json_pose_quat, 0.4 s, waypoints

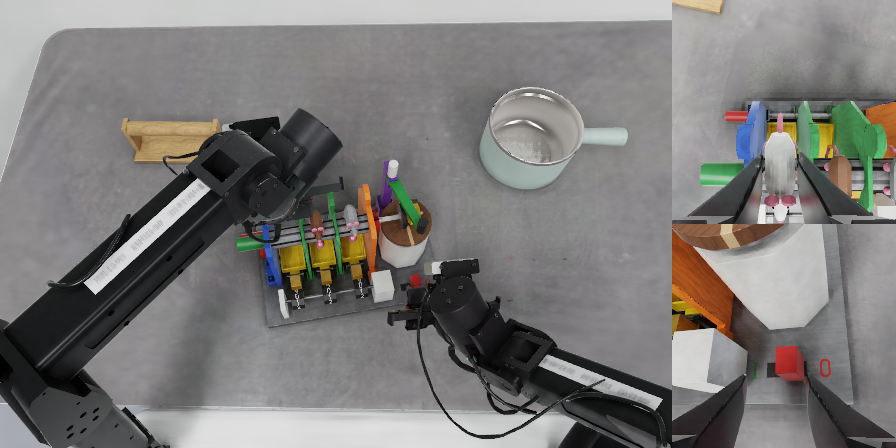R 251 -101 59, 62 33 -71, 19 -94 -27, 33. L 326 107 218, 42 9 -90, 20 -98 -1, 16. Camera -1 2 866, 41 4 -91, 2 -100 -3
{"right": {"position": [0.251, -0.101, 0.059], "rotation": [0.163, -0.924, -0.042, -0.342], "gripper": 0.033}, "left": {"position": [0.326, 0.107, 0.218], "rotation": [0.026, -0.971, -0.099, -0.217], "gripper": 0.016}}

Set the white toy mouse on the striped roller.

{"right": {"position": [0.251, -0.100, 0.059], "gripper": 0.032}, "left": {"position": [0.328, 0.108, 0.200], "rotation": [0.024, -0.970, -0.100, -0.219], "gripper": 0.000}}
